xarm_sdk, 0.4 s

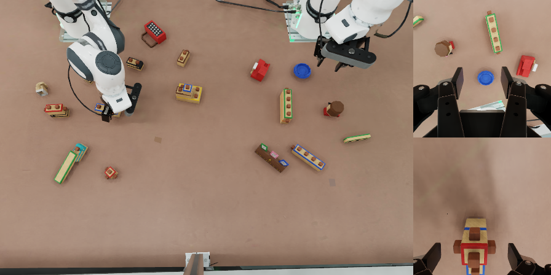R 424 -333 51, -5 -25 -97, 97 -22 1, 88. L 414 405 332, 0 0 -100, -35 -94 -1, 52. Camera 885 16 1050, -32 2 -95, 1 100 2
right.set_servo_cartesian([423.8, -333.2, 50.7, 179.4, 15.0, 76.9])
right.set_gripper_position(850)
left.set_servo_cartesian([414.4, 405.4, 331.6, -179.7, -0.1, -20.7])
left.set_gripper_position(501)

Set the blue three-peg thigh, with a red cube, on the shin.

right.set_servo_cartesian([424.3, -331.9, 48.6, 179.3, 15.0, 76.4])
left.set_servo_cartesian([414.3, 405.4, 331.5, -179.7, -0.1, -20.6])
left.set_gripper_position(497)
